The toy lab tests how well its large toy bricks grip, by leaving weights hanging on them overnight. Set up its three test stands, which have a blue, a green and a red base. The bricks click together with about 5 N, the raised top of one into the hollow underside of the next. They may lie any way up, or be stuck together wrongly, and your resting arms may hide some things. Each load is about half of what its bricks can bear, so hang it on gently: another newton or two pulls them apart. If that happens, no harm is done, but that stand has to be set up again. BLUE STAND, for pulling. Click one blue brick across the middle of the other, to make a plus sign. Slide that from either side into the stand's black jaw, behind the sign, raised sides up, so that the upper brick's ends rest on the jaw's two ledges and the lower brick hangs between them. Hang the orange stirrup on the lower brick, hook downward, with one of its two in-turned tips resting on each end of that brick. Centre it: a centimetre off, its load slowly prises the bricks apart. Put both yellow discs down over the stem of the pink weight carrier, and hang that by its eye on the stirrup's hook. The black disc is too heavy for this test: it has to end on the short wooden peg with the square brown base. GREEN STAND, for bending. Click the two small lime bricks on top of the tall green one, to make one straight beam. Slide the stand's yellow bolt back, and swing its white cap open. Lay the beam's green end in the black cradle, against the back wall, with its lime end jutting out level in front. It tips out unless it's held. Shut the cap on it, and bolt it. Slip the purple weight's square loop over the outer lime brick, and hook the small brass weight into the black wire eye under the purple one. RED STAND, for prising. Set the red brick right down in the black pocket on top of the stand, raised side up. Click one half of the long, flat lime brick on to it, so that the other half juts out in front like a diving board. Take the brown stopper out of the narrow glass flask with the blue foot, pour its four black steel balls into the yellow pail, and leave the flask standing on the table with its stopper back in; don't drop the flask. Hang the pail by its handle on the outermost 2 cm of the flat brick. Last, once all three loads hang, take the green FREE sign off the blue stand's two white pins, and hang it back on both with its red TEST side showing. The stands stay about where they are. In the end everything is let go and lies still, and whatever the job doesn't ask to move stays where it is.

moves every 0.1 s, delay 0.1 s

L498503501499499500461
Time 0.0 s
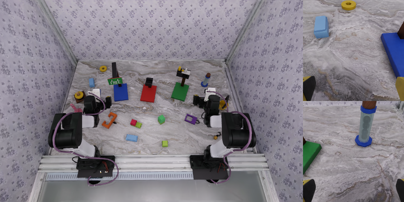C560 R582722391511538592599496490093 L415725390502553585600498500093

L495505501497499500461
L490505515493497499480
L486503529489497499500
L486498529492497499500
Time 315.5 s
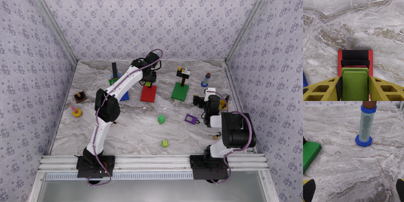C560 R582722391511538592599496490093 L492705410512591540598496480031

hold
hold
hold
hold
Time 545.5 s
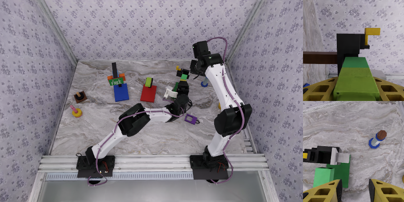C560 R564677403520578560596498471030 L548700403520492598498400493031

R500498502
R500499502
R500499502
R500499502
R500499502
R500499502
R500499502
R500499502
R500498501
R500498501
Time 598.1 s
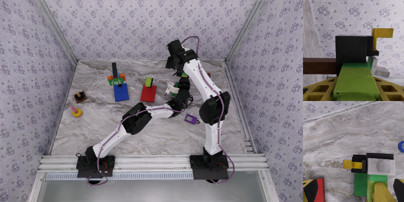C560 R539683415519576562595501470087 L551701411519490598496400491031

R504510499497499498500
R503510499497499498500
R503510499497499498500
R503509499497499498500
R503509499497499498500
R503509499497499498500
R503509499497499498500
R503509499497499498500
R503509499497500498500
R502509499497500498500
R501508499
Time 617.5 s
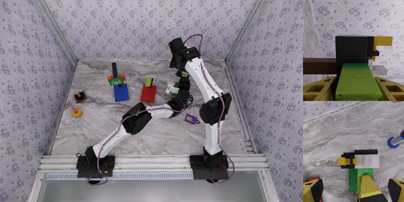C560 R543678412524577559593499463075 L551701411519490598496400491040

R500484499506500503513
R500487501506499503507
R498495503505499502500
R493506507503497503500
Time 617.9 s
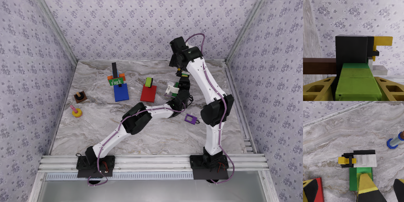C560 R544674410523575562593502463088 L551701411519490598496400491040

R487516510501496505500
R485515510500495505500
R483510509501495506500
R481515508498495505500
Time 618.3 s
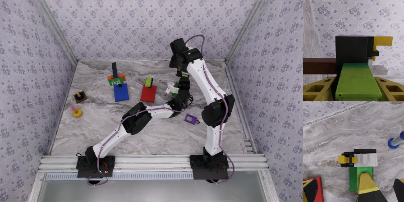C560 R543677410522575562593502464088 L551701411519490598496400491040

R480523507495495504500
R481523506495495504500
R482523507495495504500
R482522507495495504500
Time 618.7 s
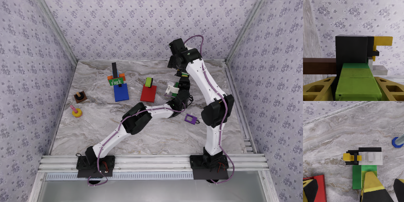C560 R541677410520576562594503466088 L551701411519490598496400491040

R487524510496497504500
R492525512496498503500
R495525513497499503500
R495524513497499503500
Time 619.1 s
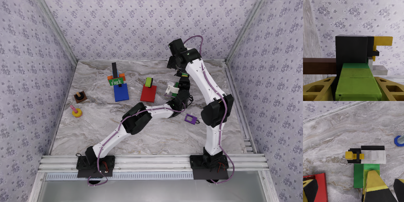C560 R540678410518577561594504467088 L551701411519490598496400491040

R495526514497499503500
R497528515497499502500
R497528515497499502500
R500527515497500500500
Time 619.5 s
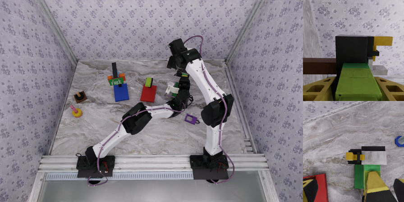C560 R540679411518577561594504467088 L551701411519490598496400491040

R501524514498500499500
R502523514498500498500
R502522514
R502522513
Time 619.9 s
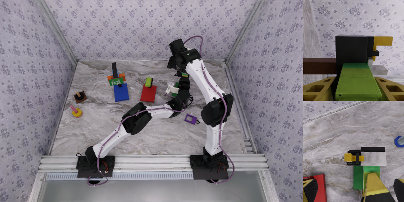C560 R541679411519577561594503467088 L551701411519490598496400491040

R501522513
R501522513
R501523513
R500522513
R500522513
R501522513
R501522513
R500522513
R500523513
R501522513
R501522513
R500522513
R501523513
R501522513
R501522513
R500522513
R500522513
R501522513
R501522513
R501522513
R500522513
R501522513
R500520510
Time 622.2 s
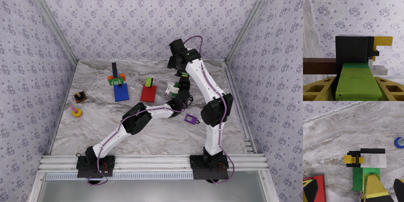C560 R541681412519577561594503467088 L551701411519490598496400491040

R500515508
R500513508
R500513508
R500513507
R500513507
R500514507
R500514507
R500513507
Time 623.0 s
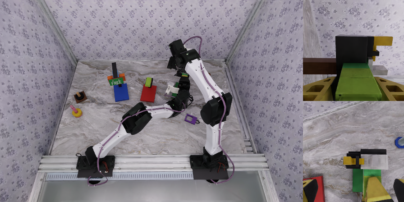C560 R541682413519577560594502467088 L551701411519490598496400491040

R500512507
R500512507
R500512507
R500512507
R500512506
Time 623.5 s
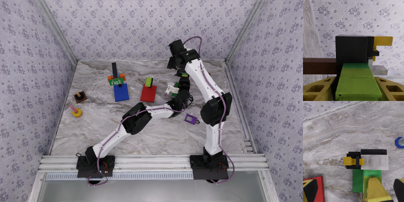C560 R541682413519577561594502467088 L551701411519490598496400491040

R500510504
R499505503
R499501502
hold
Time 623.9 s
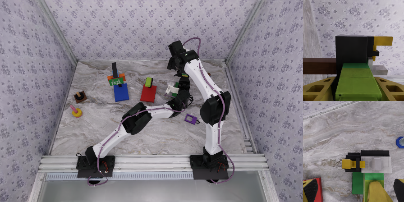C560 R541685414520578560594502466088 L551701411519490598496400491040

hold
R501502503500501500492
R502504505500501499492
R504505506
R505504507502501499500
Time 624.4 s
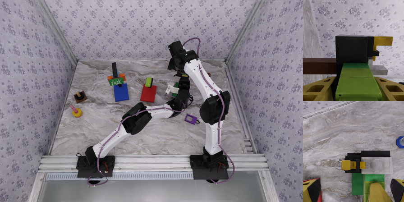C560 R542687415521578559594501466080 L551701411519490598496400491040

R505502507502501499500
R504503506
R504503506502501498500
R504505507
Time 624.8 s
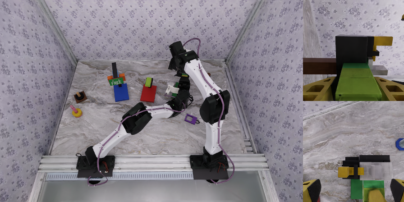C560 R543687417522577560594501465080 L551701411519490598496400491040

R504507506
R503508506
R503508506
R503508506
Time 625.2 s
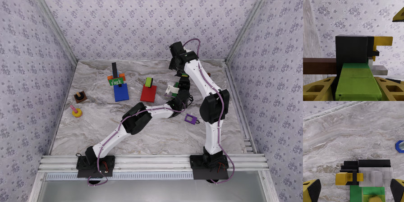C560 R544689418523576560594500465080 L551701411519490598496400491040

R502507505
R501505503
R500503502
R500502501
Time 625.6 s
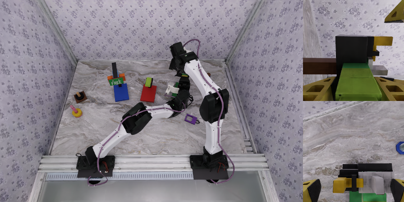C560 R545691419523576560594500465080 L551701411519490598496400491040

R500502501
R500502501
R500502500
hold
hold
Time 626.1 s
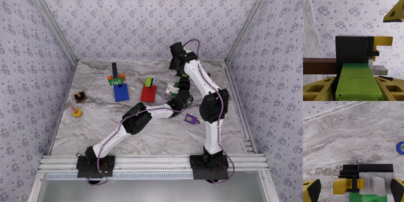C560 R544691420523576560594500465080 L551701411519490598496400491040

hold
R500501500500501500489
R500501500500501500489
R500500500500501500494
hold
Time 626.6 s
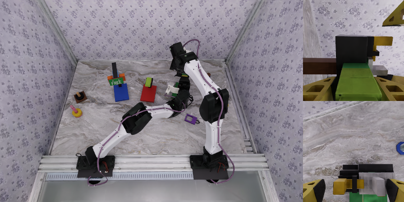C560 R545691420523576560594499465070 L551701411519490598496400491040

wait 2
R500500500500500500490
R501500500500500500490
R500499500500500500490
R500500500500500500495
